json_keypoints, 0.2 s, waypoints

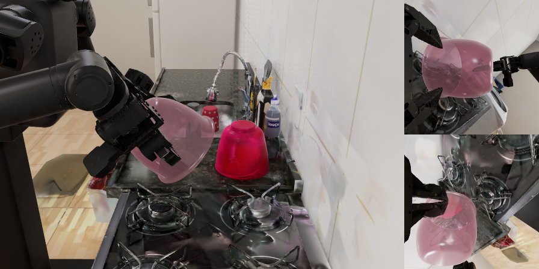R 383 -285 328, 29 68 -67, -57 68 45, 0. L 356 -100 311, 45 -88 -15, -66 -22 -72, 95. Camera 457 -1094 747, -1 91 -41, 100 1 0
{"right": {"points": [349.2, -367.6, 408.5, 389.2, -292.3, 323.5, 377.8, -278.7, 332.5]}, "left": {"points": [302.3, 5.3, 328.3, 318.5, -112.9, 269.5, 394.3, -87.8, 351.7]}}

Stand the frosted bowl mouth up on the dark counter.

{"right": {"points": [339.9, -336.8, 414.6, 379.2, -257.1, 333.3, 367.2, -244.1, 342.7]}, "left": {"points": [304.5, 27.6, 334.4, 327.2, -90.3, 277.2, 385.2, -70.4, 374.0]}}
